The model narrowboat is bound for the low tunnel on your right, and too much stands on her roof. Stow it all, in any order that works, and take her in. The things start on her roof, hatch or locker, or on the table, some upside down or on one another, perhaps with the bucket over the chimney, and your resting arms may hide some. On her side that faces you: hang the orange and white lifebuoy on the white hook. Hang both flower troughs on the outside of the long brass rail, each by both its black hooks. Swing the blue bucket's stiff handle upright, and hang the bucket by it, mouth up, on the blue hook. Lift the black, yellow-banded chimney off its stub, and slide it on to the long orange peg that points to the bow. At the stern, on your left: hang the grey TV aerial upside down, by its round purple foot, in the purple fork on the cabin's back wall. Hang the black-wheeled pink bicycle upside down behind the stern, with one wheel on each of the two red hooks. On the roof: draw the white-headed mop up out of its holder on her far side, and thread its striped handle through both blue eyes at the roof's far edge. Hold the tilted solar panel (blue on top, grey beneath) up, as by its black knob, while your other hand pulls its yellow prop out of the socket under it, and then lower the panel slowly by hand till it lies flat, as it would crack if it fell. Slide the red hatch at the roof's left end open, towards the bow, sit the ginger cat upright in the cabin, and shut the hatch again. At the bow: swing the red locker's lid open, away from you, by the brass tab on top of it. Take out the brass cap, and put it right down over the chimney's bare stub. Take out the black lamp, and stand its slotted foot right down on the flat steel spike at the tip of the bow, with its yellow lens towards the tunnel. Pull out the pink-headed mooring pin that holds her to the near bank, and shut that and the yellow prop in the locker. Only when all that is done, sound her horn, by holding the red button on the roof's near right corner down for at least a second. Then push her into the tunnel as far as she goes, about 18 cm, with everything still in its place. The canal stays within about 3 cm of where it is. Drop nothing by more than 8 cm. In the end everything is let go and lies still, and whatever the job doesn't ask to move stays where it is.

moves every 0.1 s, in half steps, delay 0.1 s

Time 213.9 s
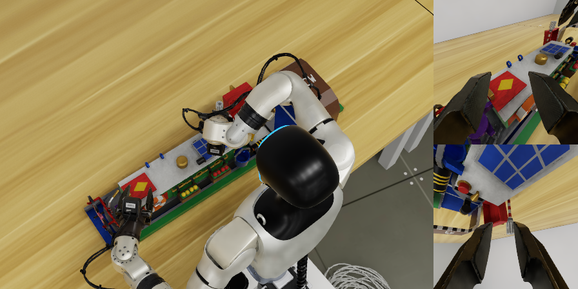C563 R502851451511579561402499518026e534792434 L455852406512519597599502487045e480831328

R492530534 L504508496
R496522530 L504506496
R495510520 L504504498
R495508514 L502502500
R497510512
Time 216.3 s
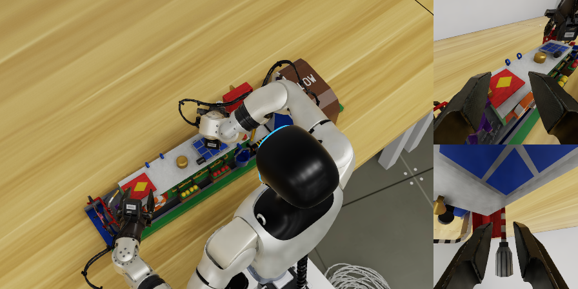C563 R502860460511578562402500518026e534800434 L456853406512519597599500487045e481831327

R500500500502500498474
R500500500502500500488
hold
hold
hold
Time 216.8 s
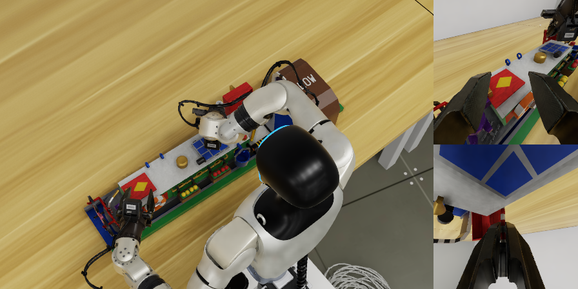C563 R502860460511577562401500517005e533799434 L456853406512519597599500487045e480831327

R502478500
R500454500
R500440500
R500438498496502502496
R476440505486506507496
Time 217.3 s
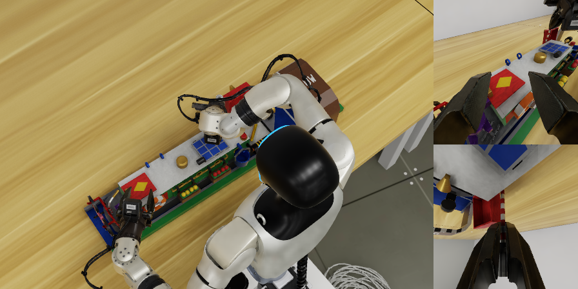C563 R502851461510576564401499517005e534794434 L456853406512519597599500487045e480831327

R450442509477508511496
R442458507469512516496
R444468501465514520496
R456482492461514522496
R463488486461514524496
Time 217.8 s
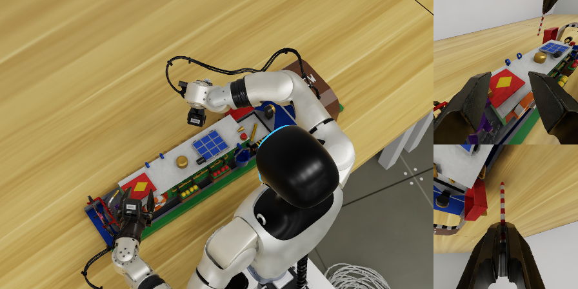C563 R491841463506588547404492526005e533790434 L456853406512519597599500487045e480831327

R471494481461516524496
R475500477461516524496
R479504477461514524496
R481506475461514524496
R483510475461514524496
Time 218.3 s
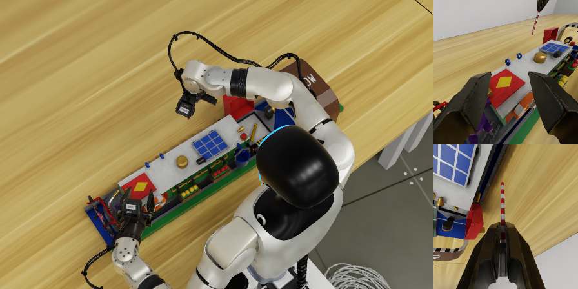C563 R487841460494597522410486541005e533792434 L456853406512519597599500487045e480831327

R485512475461516524496
R485516475461516526496
R485516475463514526496
R485520473463514526496
R486520471463514526496
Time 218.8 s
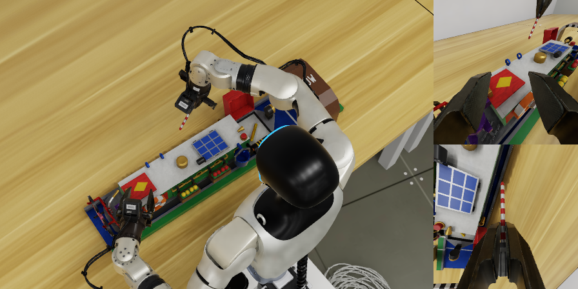C563 R485846455479598497419484556005e536796436 L456853406512519597599500487045e480831327

R486522471461514526496
R486522469461512526496
R486522469463512528496
R489522473463514528496
R486520471463514528496
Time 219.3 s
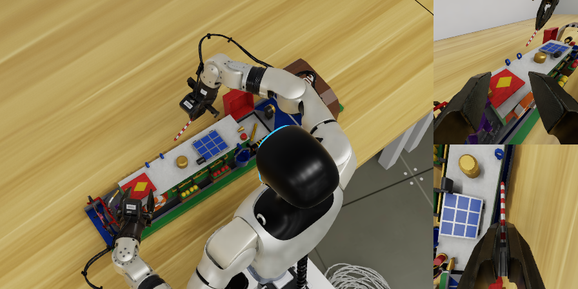C563 R485854451462590476429489570005e541804438 L456853406512519597599500487045e480831327

R484520469463514528496
R487516475465514526496
R487512479469512526496
R487506483475510521496
R487498485485504517496
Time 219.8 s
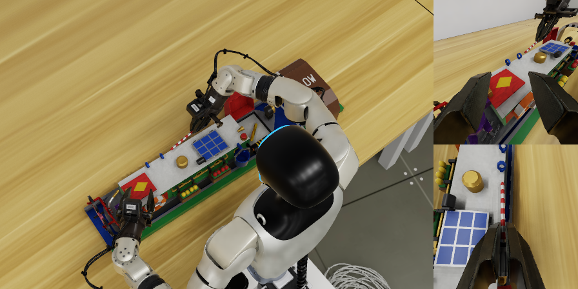C563 R485860446448577463437495578005e545811438 L456853406512519597599500487045e480831327

R487498487487504513496
R489500487485504513496
R491504486483506515496
R493504486483506515496
R491504484483506515496
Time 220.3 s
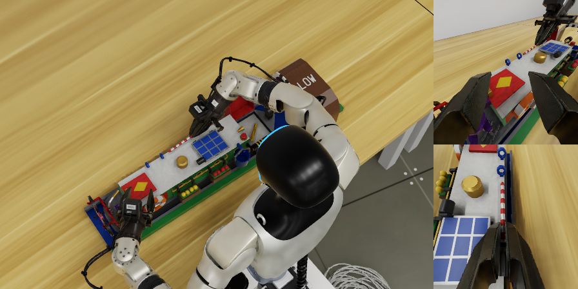C563 R484862445441569458441498581005e546815437 L456853406512519597599500487045e480831327

R491498488489504511496
R493498490492502506496
R495498488494500502496
R495498490494500502496
R495500490494500502496
R495500490494500504496
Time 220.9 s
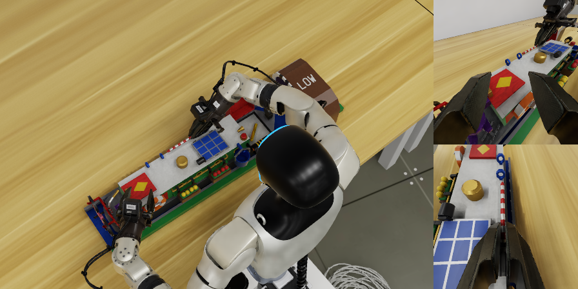C563 R483862444437565457443499582005e546816436 L456853406512519597599500487045e480831327

R497500490
R498500492
R500500494
hold
hold
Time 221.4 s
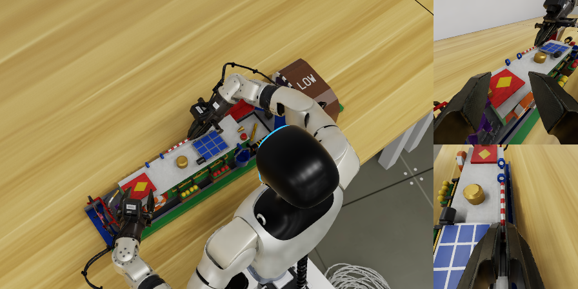C563 R483862443436563456443499582005e546817436 L456853406512519597599500487045e480831327

hold
R500500500502498496496
R502500498504498494496
R502500500504498494496
hold
R498498504
R498498504
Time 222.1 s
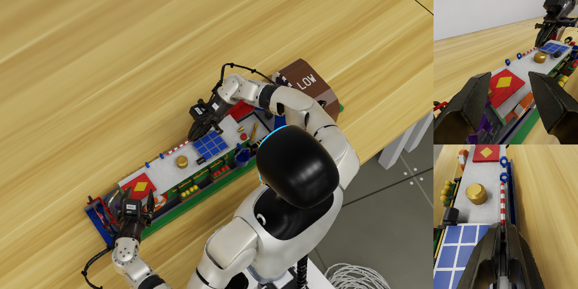C563 R483862442438564455442502582005e546816436 L456853406512519597599500487045e480831327

R494498502
R490498499
R488498497
R488498497
R488498495
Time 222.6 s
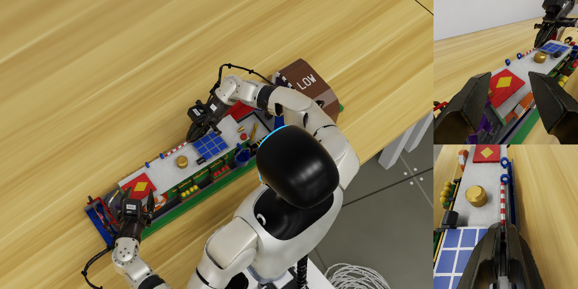C563 R482862441439565455442501581005e545816436 L456853406512519597599500487045e480831327

R486496495
R486496493
R483498489
R483498489
R486498491
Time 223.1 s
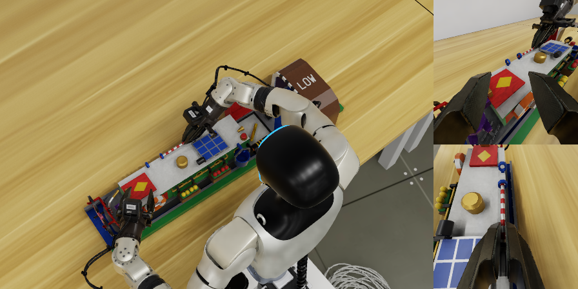C563 R478862440438565456443501582005e543816435 L456853406512519597599500487045e480831327

R490498495
R488498493
R490498493
R488498493
R487498491
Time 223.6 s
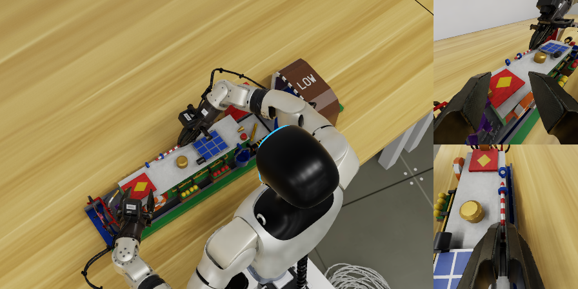C563 R476862438438565456443501582005e541816434 L456853406512519597599500487045e480831327

R488498493
R488498493
R486498491
R490498493
R490500493
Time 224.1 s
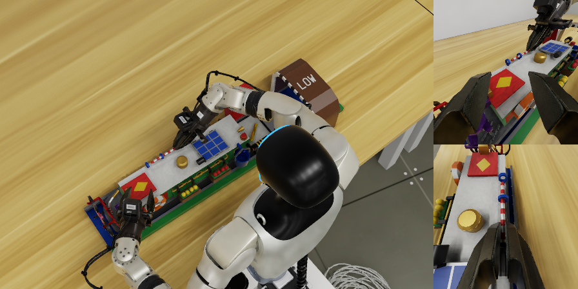C563 R474862436438565456443501582005e539816433 L456853406512519597599500487045e480831327

R488500493
R488498493
R488498493
R487498491
R485498489
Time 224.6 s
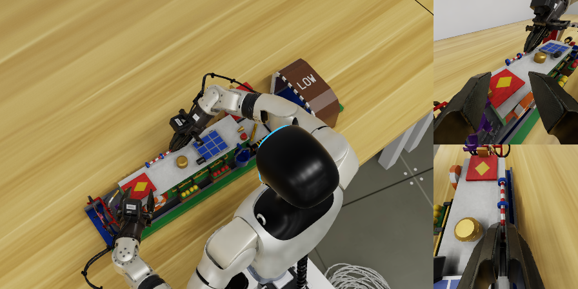C563 R471862435438565456443501582005e537816431 L456853406512519597599500487045e480831327

R488498493
R488498493
R487498491
R490498493
R494498494
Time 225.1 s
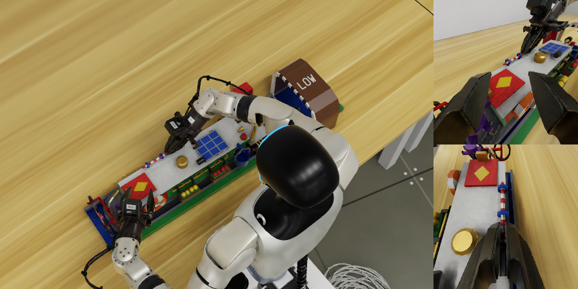C563 R468862433438565456443501582005e534816430 L456853406512519597599500487045e480831327

R498498498
hold
hold
R498498498502500502516
R498498498502500502516
R498498496500500502512
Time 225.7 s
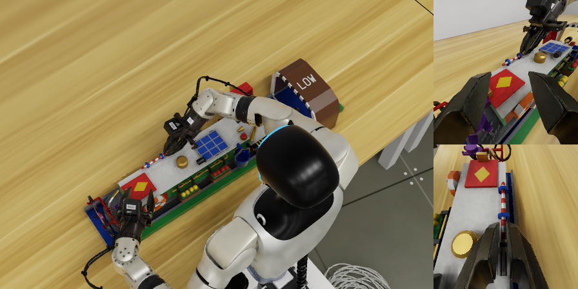C563 R468862432438565456442500582013e534816430 L456853406512519597599500487045e480831327

hold
hold
R500502504
hold
R510476505500502500508
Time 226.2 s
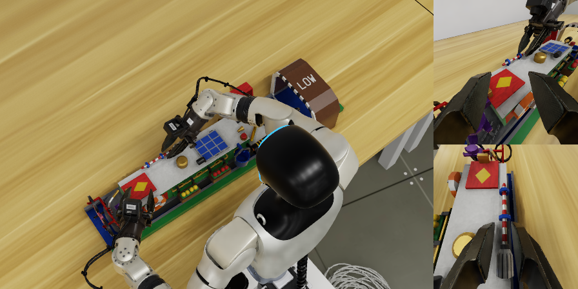C563 R468862432438565456443500582020e536816431 L456853406512519597599500487045e480831327

R516450505498502500508
R538444500496512504500
R550450491495518510500
R550458491495518512500
R545456486495516516500
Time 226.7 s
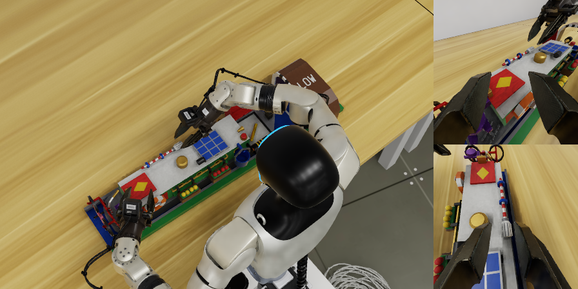C563 R479855436432564464452499588028e552814438 L456853406512519597599500487045e480831327

R552454495497522518500
R552456501497522516500
R552458499497522518500
R558462503497526520500
R552466505499522520500
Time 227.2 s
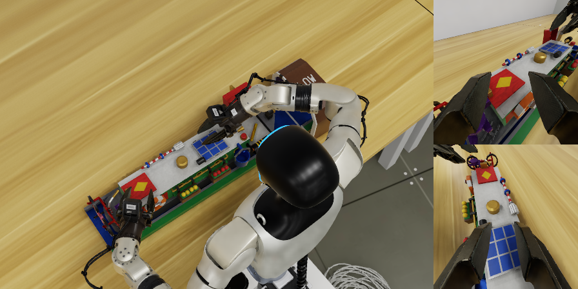C563 R494851438422558478471497596028e572813438 L456853406512519597599500487045e480831327

R548462504501522522500
R557468509501526522500
R553472509499524518500
R551472509501522520500
R557478513501524522500
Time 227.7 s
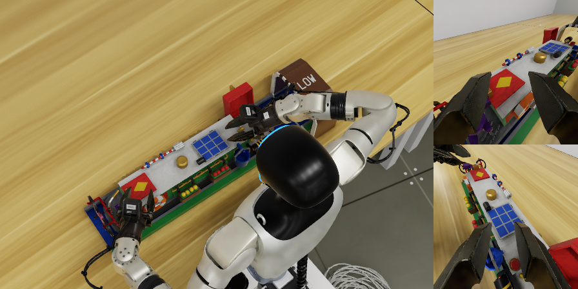C563 R508848439414550493490496599028e589808431 L456853406512519597599500487045e480831327

R555484513501522518500
R551486513503522520500
R557498515503526520500
R551502513503522516500e526496469
R549512517505520516500e522510469
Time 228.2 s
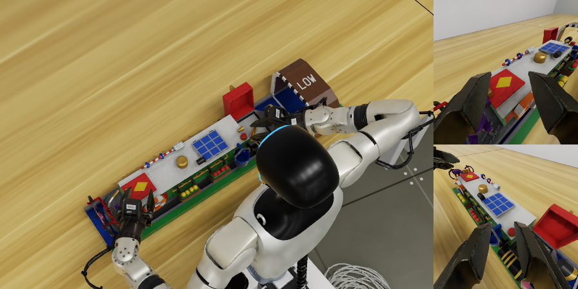C563 R521850441410542508508498600028e598804424 L456853406512519597599500487045e480831327

R553522519507522514500
R549526517507518512500
R551538511503516510500
R553550509500518508500
R554556505500518506500
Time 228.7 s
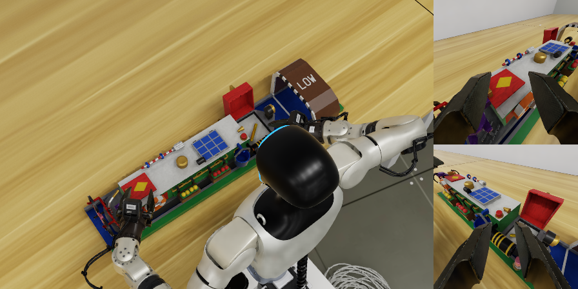C563 R533857445409531526526498596028e601810417 L456853406512519597599500487045e480831327

R556558505500516504500
R560564505500516504500
R558562505498516504500
R548560508498516502500
R537556512498516502500
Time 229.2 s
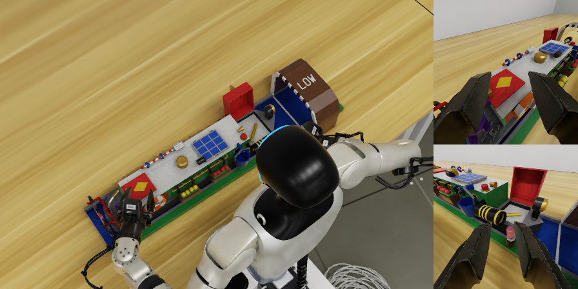C563 R542869447411525537538500592028e600822410 L456853406512519597599500487045e480831327

R526540507498510500500
R510528507498506496500
R494518506
R484518505
R492518498
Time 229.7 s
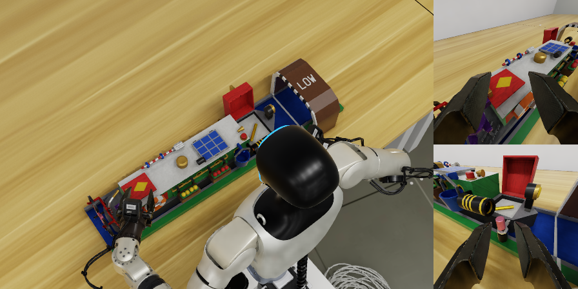C563 R541873450412523541542500591028e596828409 L456853406512519597599500487045e480831327

R496516498
R496516498
R494516498
R496516498
R496516498
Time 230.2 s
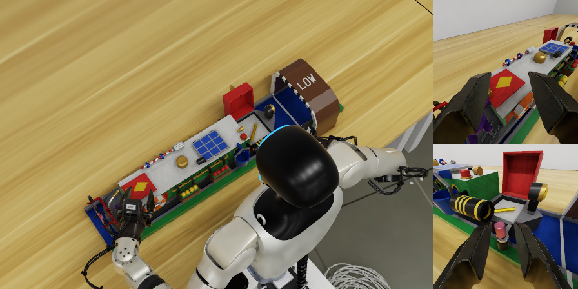C563 R538874451412524541542500591028e594830410 L456853406512519597599500487045e480831327

R500514496
R504512494
R508510492
R508508494
R508508494
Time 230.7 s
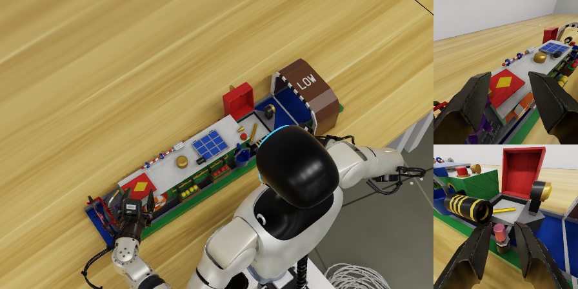C563 R537875452412524541542500591028e593830411 L456853406512519597599500487045e480831327

R508508492
R506508494
R504506496
R502502498
hold
hold
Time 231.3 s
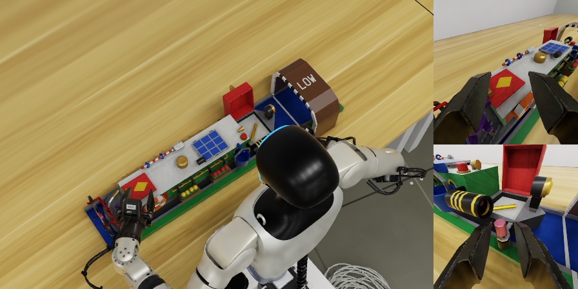C563 R538876451412526541542501591028e593830410 L456853406512519597599500487045e480831327

hold
hold
R500500500500500500479
R500500500500500500479
R502500500500500500490
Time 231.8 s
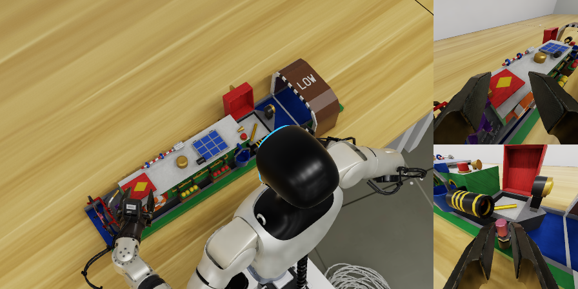C563 R538876451412526541542501591014e594830410 L456853406512519597599500487045e480831327

R502500500500500500494
R500500500500500500494
R500500502500500500494
R500484500
R502466502
R500454500
R496452502
